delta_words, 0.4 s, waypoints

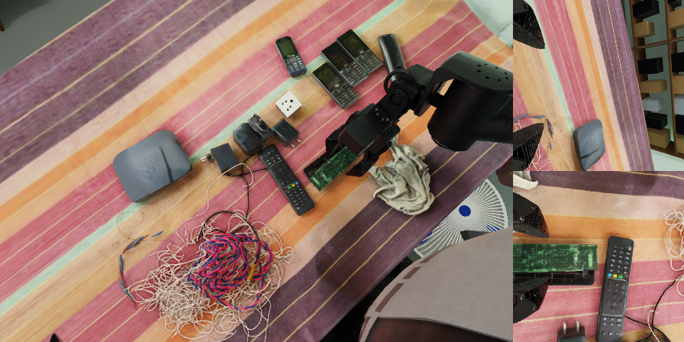R 189 742 211, -27 93 -24, -66 1 75, 53. L -347 551 -121, -27 60 75, 94 1 33, 92. Camera 771, 0 97 25, 100 0 0

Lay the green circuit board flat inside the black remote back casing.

R left 1 down 7 near 1 tipaway 0 open 1
